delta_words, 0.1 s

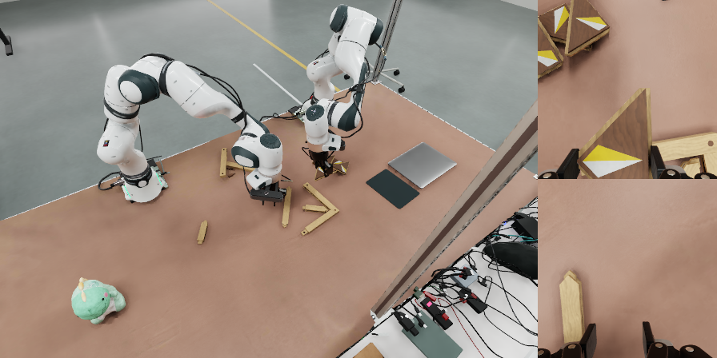R 7 989 751, 0 100 2, -99 -1 14, 45. L 247 969 917, 23 97 8, 50 -4 -87, 65. Camera 1104, 0 75 67, 100 -1 0

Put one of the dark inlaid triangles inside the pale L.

R left 99 up 1 near 17 tipnear 1 ccw 2 close 1 L left 46 down 23 near 88 tipaway 2 ccw 5 tipleft 2 close 40
